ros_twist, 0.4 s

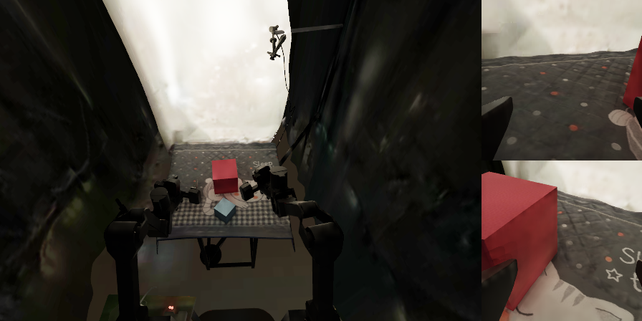R 530 -100 83, 81 47 -36, 51 -86 1, 85. L 536 171 60, 93 -32 -15, -32 -95 5, 86. Camera -87 -28 886, 66 -3 -75, -4 -100 0

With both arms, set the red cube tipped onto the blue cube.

right_twist: {linear: {x: 0.047, y: -0.022, z: -0.050}, angular: {x: 0.26, y: -0.25, z: -0.11}}
right_gripper: {position: 0.085}
left_twist: {linear: {x: 0.000, y: 0.000, z: 0.000}, angular: {x: 0.00, y: 0.00, z: 0.00}}
left_gripper: {position: 0.086}
